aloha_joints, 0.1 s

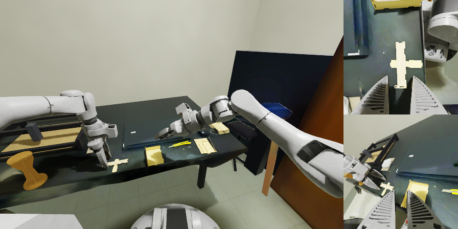R joints -40 -34 -39 -97 98 -63 -18, 321 82 160, 31 73 -61, 57 -66 -49, 29. L joints 4 60 95 -82 -11 29 -71, 296 360 29, 2 -8 -100, -98 -17 0, 59. Base. Camera -242 24 578, 89 0 -46, 0 -100 0
[0.073, 1.056, 1.656, -1.429, -0.192, 0.514, -1.231, 0.49, -0.702, -0.599, -0.674, -1.685, 1.713, -1.106, -0.313, 0.25, 0.000, 0.000, 0.000]

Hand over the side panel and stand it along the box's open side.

[0.077, 1.052, 1.657, -1.427, -0.199, 0.516, -1.220, 0.49, -0.702, -0.599, -0.675, -1.687, 1.713, -1.104, -0.312, 0.24, 0.000, 0.000, 0.000]
